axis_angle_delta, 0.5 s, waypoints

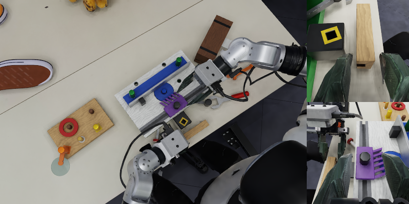R 254 -45 141, 1 87 -50, 100 0 1, 37. L 173 7 32, -4 -82 -57, -100 5 1, 33. Camera 164 128 771, 20 -15 -97, -59 -81 1

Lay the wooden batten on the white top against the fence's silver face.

right position: 0.0 0.0 0.1; rotation: 0.20 0.82 -0.54 0.1; gripper: 3.8
left position: 0.0 0.0 0.0; rotation: 0.98 -0.19 -0.04 0.4; gripper: 0.0
